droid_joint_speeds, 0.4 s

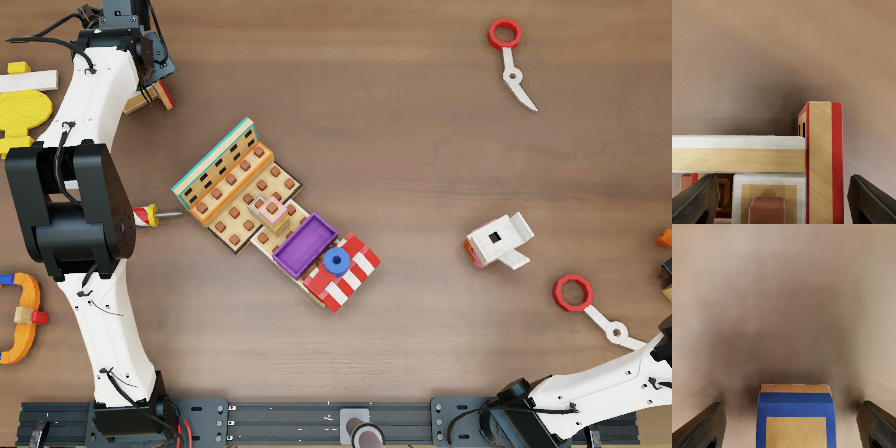R joints -58 116 76 -50 0 -1, 193 -553 17, 0 0 -100, -83 -55 0, 67. L joints 3 133 109 -39 -15 -27, 552 320 65, 42 28 -86, 55 -83 -1, 64. Camera 32 -2 896, 29 -1 -96, 0 -100 1

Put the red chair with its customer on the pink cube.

[0.00, -0.01, -0.01, 0.00, 0.00, 0.03, 0.84, 0.00, 0.01, 0.02, -0.02, 0.00, 0.00, 0.67]
